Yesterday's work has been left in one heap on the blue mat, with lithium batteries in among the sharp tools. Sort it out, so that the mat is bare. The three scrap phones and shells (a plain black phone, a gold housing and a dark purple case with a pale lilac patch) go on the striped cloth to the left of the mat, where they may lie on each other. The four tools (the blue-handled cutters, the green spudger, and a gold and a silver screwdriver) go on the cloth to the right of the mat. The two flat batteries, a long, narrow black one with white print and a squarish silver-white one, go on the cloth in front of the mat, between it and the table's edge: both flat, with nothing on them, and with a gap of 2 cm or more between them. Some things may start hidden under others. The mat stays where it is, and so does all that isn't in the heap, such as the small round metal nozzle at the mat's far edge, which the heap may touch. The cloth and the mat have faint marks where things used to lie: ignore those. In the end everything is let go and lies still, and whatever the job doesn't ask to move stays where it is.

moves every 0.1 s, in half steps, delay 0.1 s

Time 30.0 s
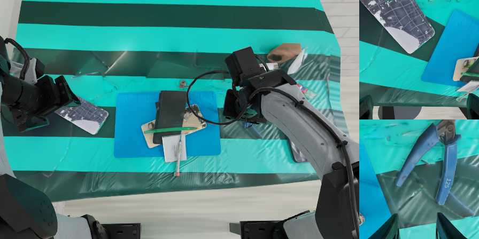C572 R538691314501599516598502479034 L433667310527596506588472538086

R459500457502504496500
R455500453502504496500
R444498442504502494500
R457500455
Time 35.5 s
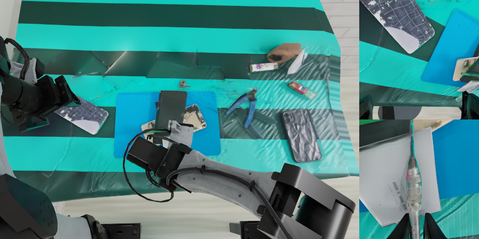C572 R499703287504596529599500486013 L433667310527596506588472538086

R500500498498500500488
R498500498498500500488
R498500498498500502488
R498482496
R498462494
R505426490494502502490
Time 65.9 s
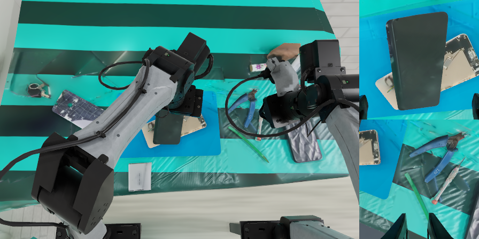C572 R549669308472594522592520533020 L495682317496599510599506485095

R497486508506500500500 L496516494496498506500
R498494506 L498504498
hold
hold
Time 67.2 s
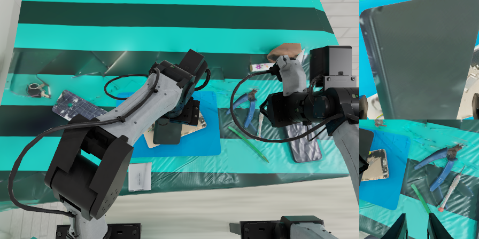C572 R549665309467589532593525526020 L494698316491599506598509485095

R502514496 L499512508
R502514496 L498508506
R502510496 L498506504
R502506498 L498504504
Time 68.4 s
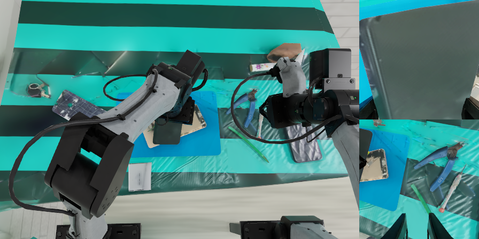C572 R549666309466588532593526525020 L493700317493599508598508485075

L502478498
L502456498
L492428497
L482406501502500498490
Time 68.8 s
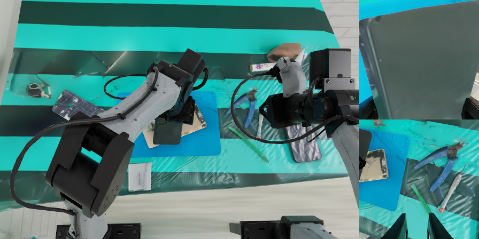C572 R549666309466588532593526525020 L494699317492600505598508484075

L480420499
L454436501502500496490
L434454503
L413466506502502496490
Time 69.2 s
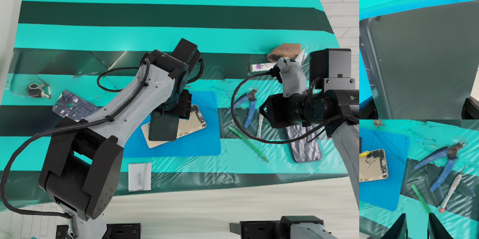C572 R549666309466588532593526525020 L490692318493600504599507485075

L434472499
L438476498502506496490
L436478502504506496490
L422480503504506494490
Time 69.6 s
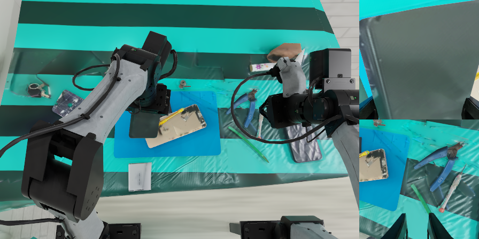C572 R549666309466588532593526525020 L477691319494600501599506486075

L437476506506504496490
L441476510508506497490
L439476510508508497490
L425478511508508497490
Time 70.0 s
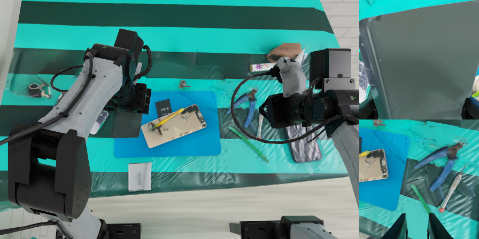C572 R549666309466588532593526525020 L466691320495600499599505487075

L437478510508504497490
L439478510508506497490
L437478510508508497490
L425480511506508496490
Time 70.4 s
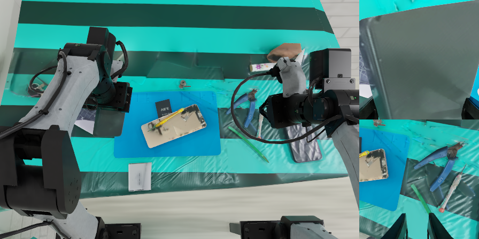C572 R549666309466588532593526525020 L454692321497600498599503487075

L441480510508504499490
L441486512508506499490
L439494516506508498490
L429500519506508498490
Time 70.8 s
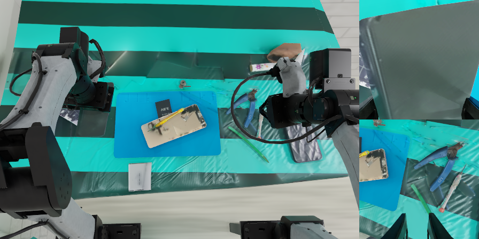C572 R549666309466589532593526525020 L444692321498600498599502487075

L440498520506504500490
L457508519506506500490
L469512520506506500490
L471518520508506501490
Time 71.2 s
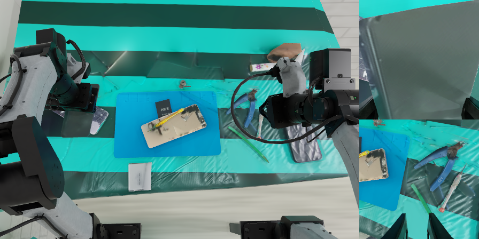C572 R549666309466589532593526525020 L434694322499600496599501487075

L471516520508504501490
L477508516508502501490
L487508513508502501490
L493510512506502500490
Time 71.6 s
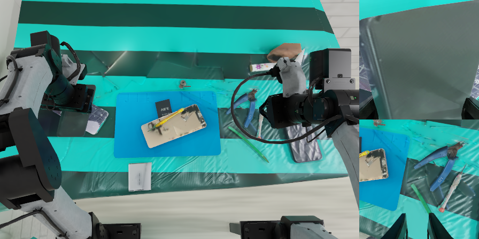C572 R549666309466589532593526525020 L430698323499600497599500485075

L497512508506502500490
L498516504
L498512502
L498510502
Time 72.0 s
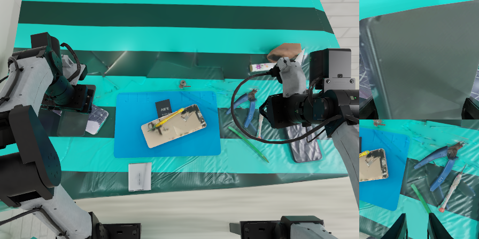C572 R549666309466589532593526525020 L429700324499600498599501484075

L500510504
L500508502
L500504502
hold
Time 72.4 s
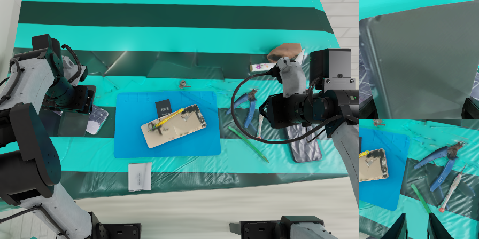C572 R549666309466589532593526525020 L429702324499600498599501484075

hold
hold
hold
L500494500
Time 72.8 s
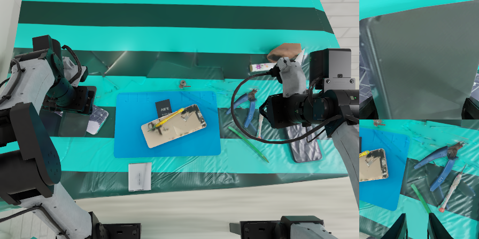C572 R549666309466589532593526525020 L429703324499600498599501484075

L500494502
L500492502
L500492502
L500492502
R484504503496510500508 L500492502502500500514
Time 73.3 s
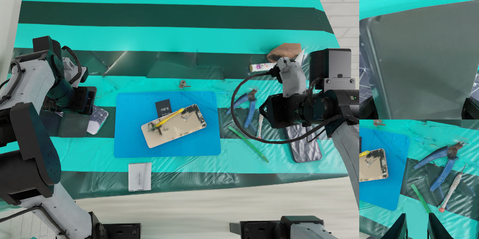C572 R549666309466589532593526525020 L429703324499600498599500484075

R470508504492518497508 L500492502502500500514
R449514507486532497505 L500474502502498498513
R437520512484542495500 L500456500504498494500
R435524518480552495500 L502446496505496492500
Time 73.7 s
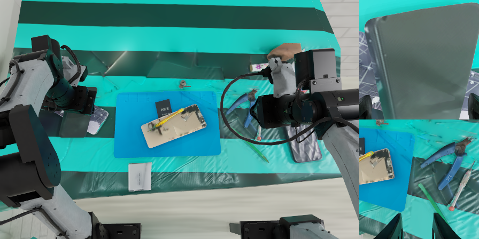C572 R543667308468590530595527518028 L429701324500600500599500484088

R436526524480560493500 L505440492507496488500
R438518530482564493500 L507442490507496486500
R435510536487564491500 L509446485505494484500
R435506536489564491500 L511450483503494484500
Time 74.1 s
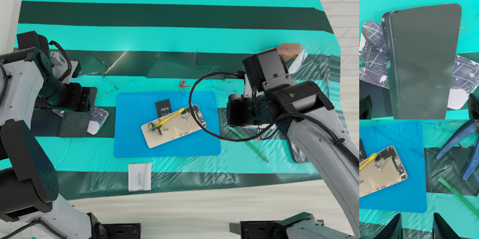C572 R531673308477595523597525494028 L429693323504600505599497487088

R436512530487564491500 L513448481505496484500
R436516524485564491500 L515448479505496484500
R436516520483564491500 L516446475507496484500
R435518518483562491500 L516448473505494482500
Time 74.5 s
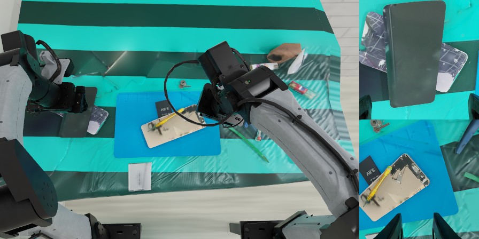C572 R518675312485597520592521467028 L429685320510599509599491490088

R435518514483562489500 L516452471503494482500
R437520510481560489500 L516458469503496482500
R437522508481560487500 L518458469503496482500
R439522506481558487500 L518458471503496482500
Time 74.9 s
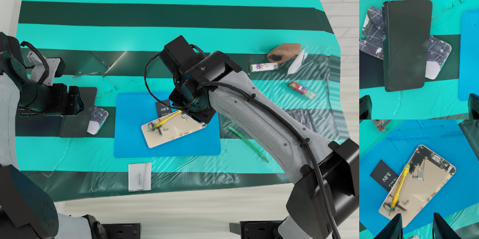C572 R505677314490599513580516442028 L430676316516598515599485493088

R446522502481554487500 L518464473501498484500
R464520498483542487500 L515476481499500486500
R474522494485536487500 L513482487499500488500
R481524489485532487500 L511484491501500490500
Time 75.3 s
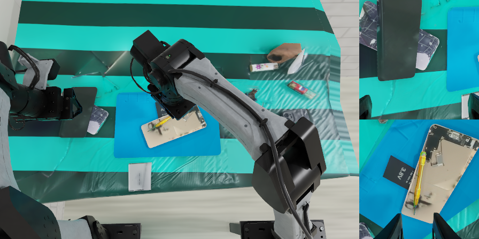C572 R495680317494600507565509424028 L432671312522596517598479495088

R479524491485528489500 L508482495503500492500
R487522489489520489500 L508484497502500494500
R495522488491512491500 L506488498
R501524488495506492500 L506490498
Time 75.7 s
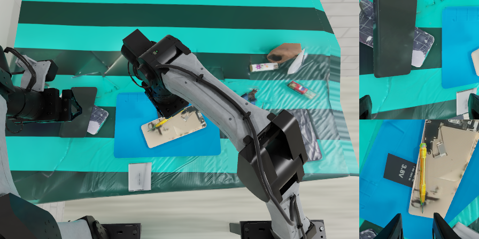C572 R492682317496600502555504416028 L432669311524595519597477495088

R499528490495502492500 L504490498500500494500
R499534490497500492500 L504486500
R497538492497500492500 L504486500
R497542492497500490500 L506486500
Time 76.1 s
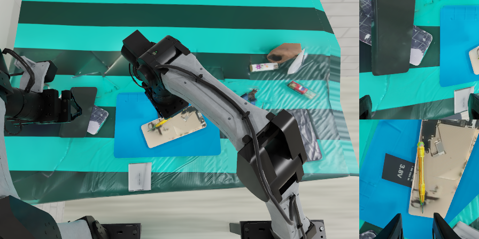C572 R492683317496600502553503415028 L433668310525595519597475496088

R496532494497498492500 L504488502
R498528494497498492500 L504488504
R501526492497498492500 L502490506
R503524492497498492500 L502492506
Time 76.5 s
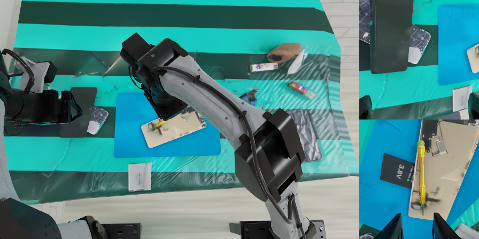C572 R491685317496600502553503415028 L433668309526595519597475496088

R503524492497498490500 L502492506
R503524492497498492500 L502492506
R502520494497498492500 L502494506
R504512496498500494500
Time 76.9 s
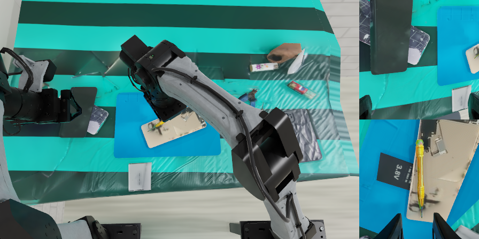C572 R491687316498600500553501415028 L433666310526595520597475495088

R506504498
R506498500 L500506500
R504498500 L500506500
R504498498 L500506500
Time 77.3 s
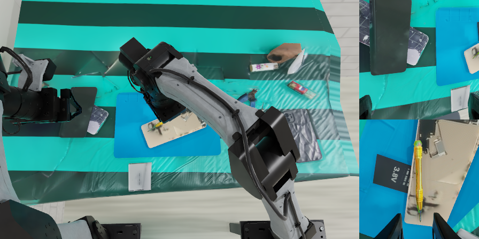C572 R491688316499600500553500415028 L433666310526594520596474495088

L500504502
L500504502
hold
hold
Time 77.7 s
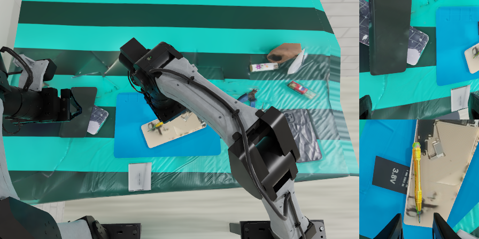C572 R492688316500600500553500415028 L433667310527595519596474495088

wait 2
R494516498500498500494
R490534493500498500494
R484550497502498502500
R480560505504498506500
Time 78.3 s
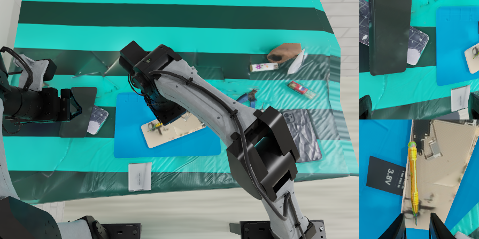C572 R492690314501600499554498416023 L433667310527595519596474495088

R479558513506500506500
R483560515506500506500
R485548511504500506500
R489538509
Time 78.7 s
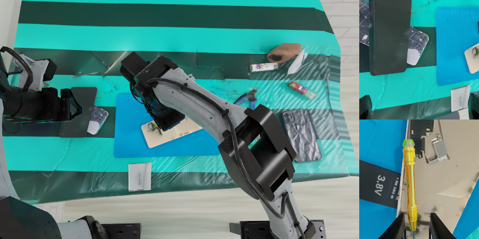C572 R491698313501600499554498416023 L433667310527595519596474495088

R489522507
R489514507502500504500
R491510507
R492508505
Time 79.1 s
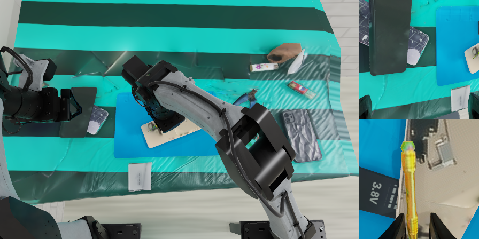C572 R491702314501600499554499416023 L433667310527595519596474495088

R492508505
R492506505
R492506505
R494504504
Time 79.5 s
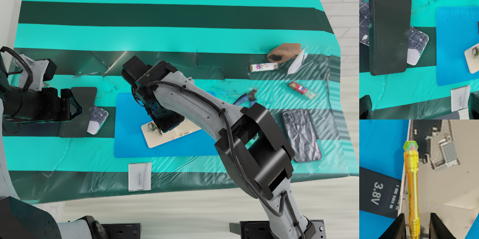C572 R491702314500600500554500416023 L433667310527595519596474495088

R494500504
R494498502
R496498502500500502477
R496498502500500502477
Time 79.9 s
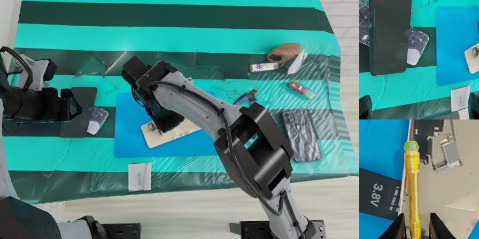C572 R490703314500600500554500416023 L433667310527595519596474495088

R498498500500500500492
R500498500500500500492
R500498500500500500492
R500478500500498500492
R500458500
R528442494500482498492
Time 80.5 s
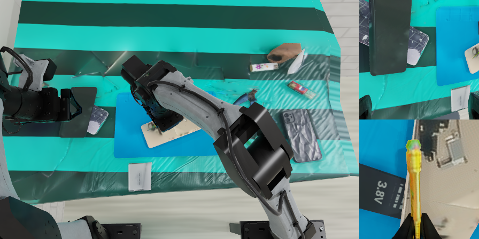C572 R489702315499600500554501416008 L433667310527595519596474495088

R559434486498470498492
R590446478498464496492
R606454479500464498492
R609468483502464500492
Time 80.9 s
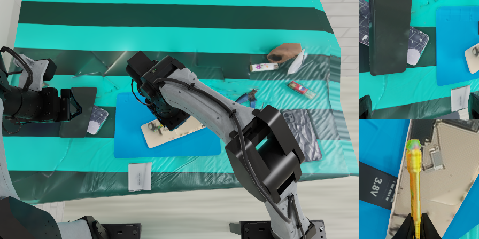C572 R496696313500600498563499422008 L433667310527595519596474495088

R581480490504470500492
R573484495506468502492
R572486497508466505492
R589484492508466505492
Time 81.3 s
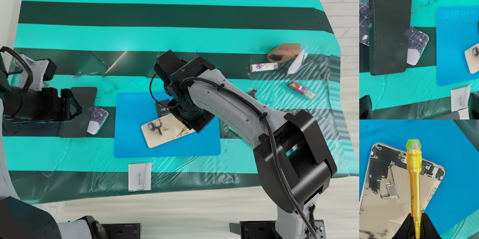C572 R509695310501600496572496431008 L433667310527595519596474495088

R572482497508472505492
R570482499508470505492
R572486497508466505492
R589488490508464503492
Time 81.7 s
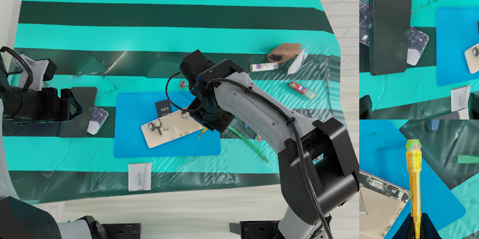C572 R521695309501600496580497440008 L433667310527595519596474495088

R575486491508470503492
R571486493508468503492
R575488493508466503492
R589492488506466500492
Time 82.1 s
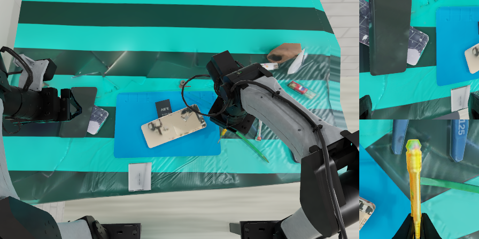C572 R533695307500600497586498450008 L433667310527595519596474495088

R573490491506470500492
R571492491508466501492
R575496491508462501492
R591498486506460500492
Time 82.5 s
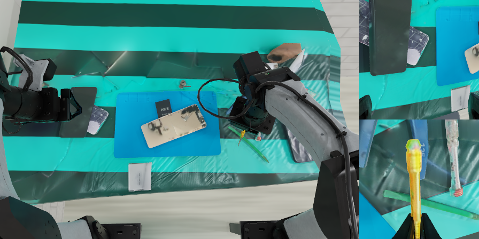C572 R545695305499600496592499460008 L433667310527595519596474495088

R571496491508468501492
R559504492508468501492
R551514491508468499492
R551518491506472498492
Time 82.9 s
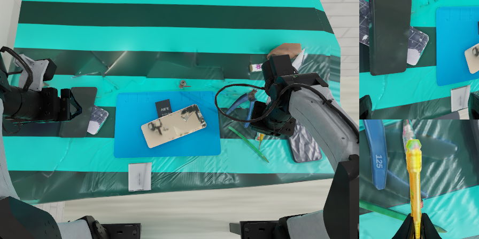C572 R556697304499600496596500471008 L433667310527595519596474495088

R548516495508476499492
R536508500508480499492
R524512500508484499492
R518514499508488499492
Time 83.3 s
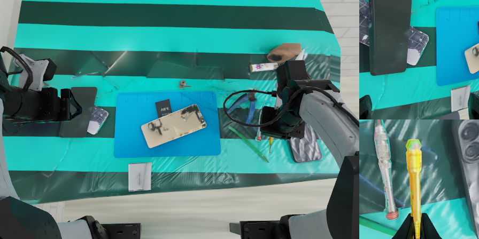C572 R562700303499600497598501479008 L433667310527595519596474495088

R514516497506490498492
R514516499504492498492
R512514499504494498492
R510518497
